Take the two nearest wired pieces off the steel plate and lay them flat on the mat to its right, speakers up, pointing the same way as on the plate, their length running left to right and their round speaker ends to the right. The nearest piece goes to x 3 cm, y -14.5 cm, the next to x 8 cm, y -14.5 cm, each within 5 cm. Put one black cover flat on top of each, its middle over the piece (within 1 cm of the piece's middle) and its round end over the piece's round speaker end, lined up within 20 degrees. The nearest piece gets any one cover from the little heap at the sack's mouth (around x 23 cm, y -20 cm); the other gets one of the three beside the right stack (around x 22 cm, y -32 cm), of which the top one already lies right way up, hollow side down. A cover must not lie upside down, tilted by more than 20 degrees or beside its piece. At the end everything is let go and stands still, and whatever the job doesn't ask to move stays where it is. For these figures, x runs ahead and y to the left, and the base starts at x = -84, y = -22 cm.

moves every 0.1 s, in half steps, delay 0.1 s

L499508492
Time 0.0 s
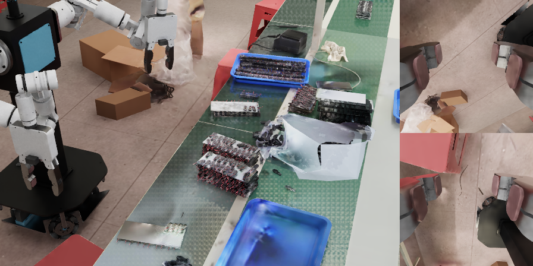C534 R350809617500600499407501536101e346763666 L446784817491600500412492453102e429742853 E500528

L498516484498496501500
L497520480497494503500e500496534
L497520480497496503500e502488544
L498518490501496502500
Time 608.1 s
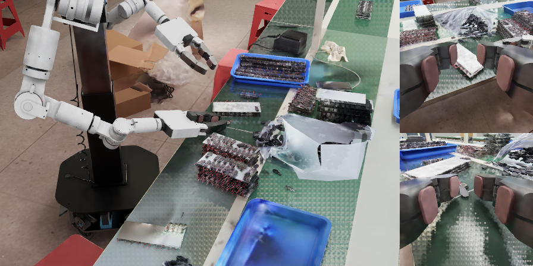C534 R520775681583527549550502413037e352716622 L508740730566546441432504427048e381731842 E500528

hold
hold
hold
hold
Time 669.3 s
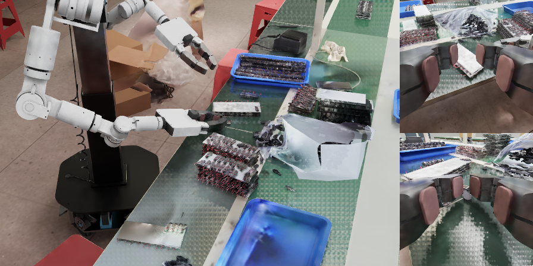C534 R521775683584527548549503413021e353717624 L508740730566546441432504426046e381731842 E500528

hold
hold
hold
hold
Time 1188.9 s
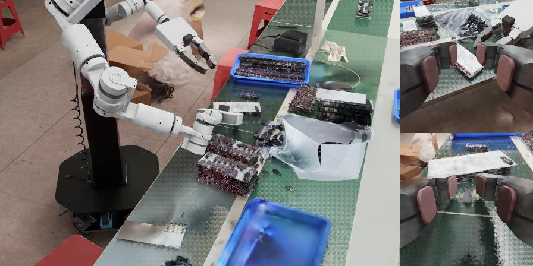C534 R529775692525550583595502470043e425698591 L508739730566546441432504427047e379726843 E500528

hold
hold
hold
hold
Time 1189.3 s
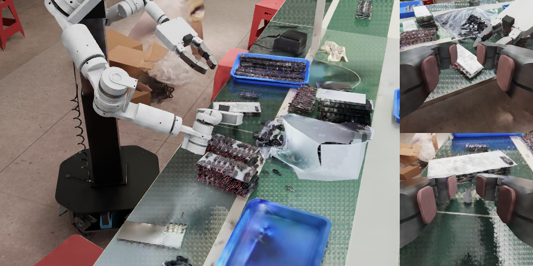C534 R529775692525550583595502470043e425698591 L508739730566546441432504427046e379726843 E500528

hold
hold
hold
hold
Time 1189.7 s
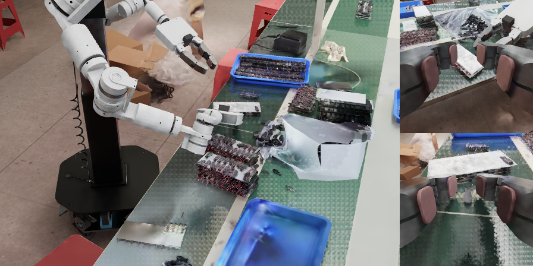C534 R529775692525550583595502470043e425698591 L508739730566546441432504427046e379726843 E500528

hold
hold
hold
hold
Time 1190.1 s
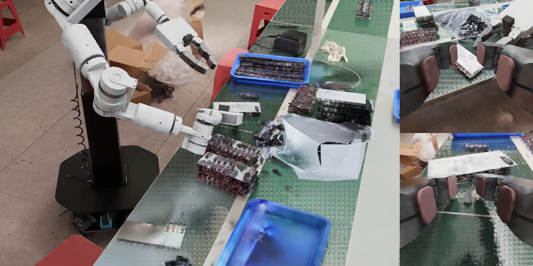C534 R529775692525550583595502470043e425698591 L508739730566546441432504427046e379726843 E500528

hold
hold
hold
hold
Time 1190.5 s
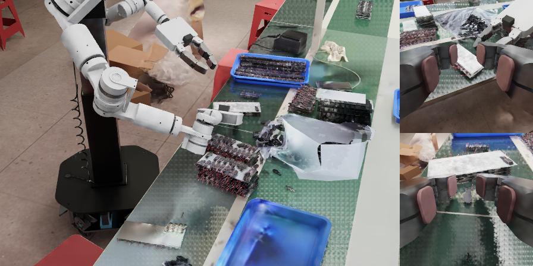C534 R529775692525550583595502470043e425698591 L508739730566546441432504427046e379726843 E500528

hold
hold
hold
hold
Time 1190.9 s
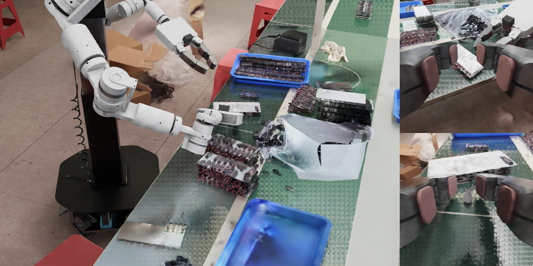C534 R529775692525550583595502470043e425698591 L508739730566546441432504427045e379726843 E500528

hold
hold
hold
hold
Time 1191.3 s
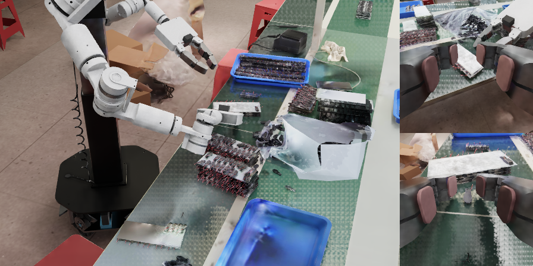C534 R529775692525550583595502470043e425698591 L508739730566546441432504427045e379726843 E500528

hold
hold
hold
hold
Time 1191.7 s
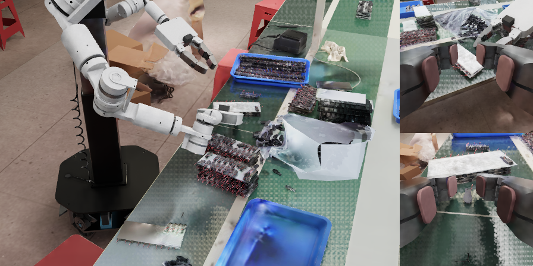C534 R529775692525550583595502470043e425698591 L508739730566546441432504427045e379726843 E500528

hold
hold
hold
hold
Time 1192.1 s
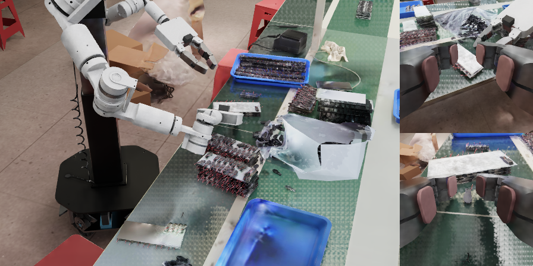C534 R529775692525550583595502470043e425698591 L508739730566546441432504427045e379726843 E500528

hold
hold
hold
hold
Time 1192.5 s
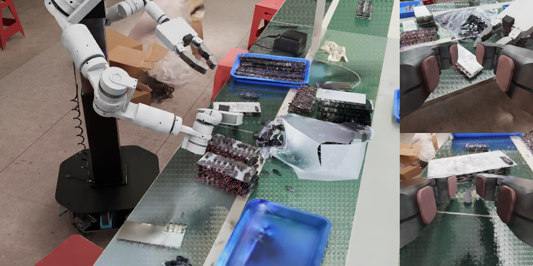C534 R529775692525550583595502470043e425698591 L508739730566546441432504427045e379726843 E500528

hold
hold
hold
hold
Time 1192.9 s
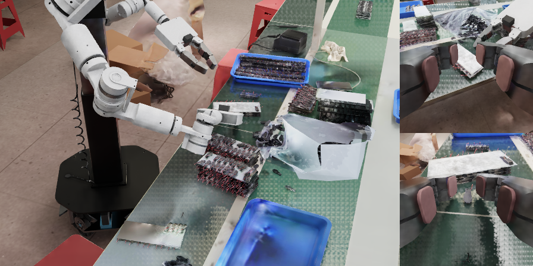C534 R529775692525550583595502470043e425698591 L508739730566546441432504427045e379726843 E500528

hold
hold
hold
hold
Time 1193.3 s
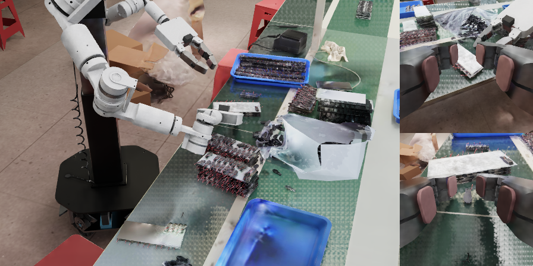C534 R529775692525550583595502470043e425698591 L508739730566546441432504427046e379726843 E500528

hold
hold
hold
hold
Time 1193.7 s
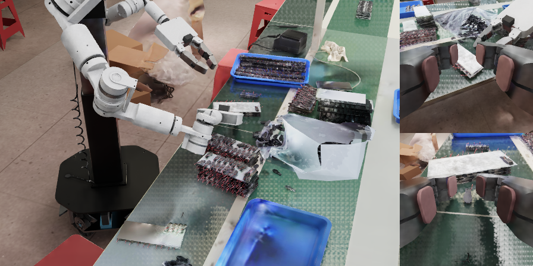C534 R529775692525550583595502470043e425698591 L508739730566546441432504427046e379726843 E500528

hold
hold
hold
hold
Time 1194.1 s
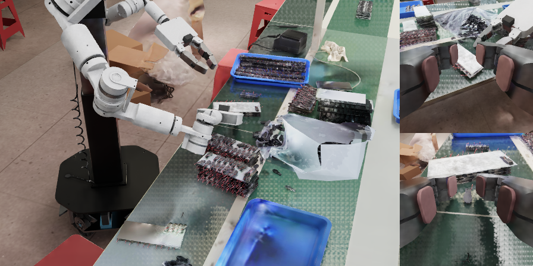C534 R529775692525550583595502470043e425698591 L508739730566546441432504427046e379726843 E500528

hold
hold
hold
hold
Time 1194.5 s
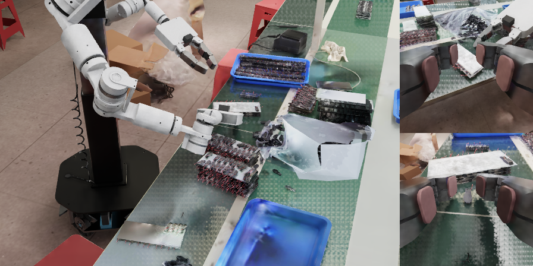C534 R529775692525550583595502470043e425698591 L508739730566546441432504427046e379726843 E500528

hold
hold
hold
hold
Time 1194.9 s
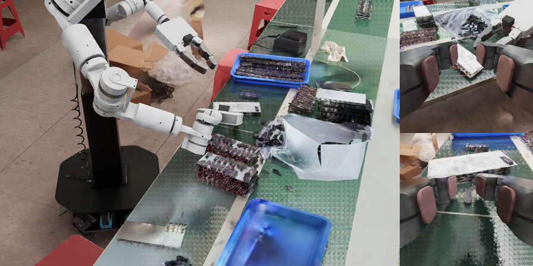C534 R529775692525550583595502470043e425698591 L508739730566546441432504427047e379726843 E500528

hold
hold
R501488496500504500500
R501476494500508500500
